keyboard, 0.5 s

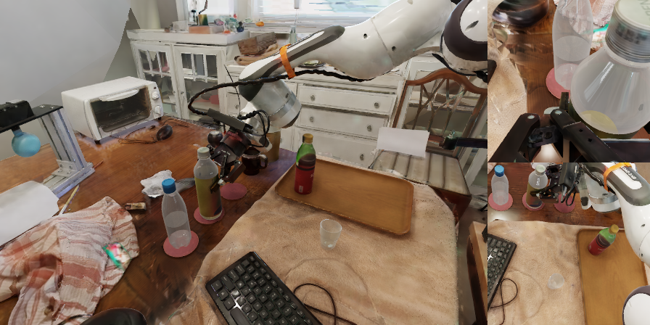R -112 413 559, -59 55 -59, -71 -2 70, 63. Camera 532, -1 53 85, 100 2 0

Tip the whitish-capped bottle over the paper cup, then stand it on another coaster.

> x40
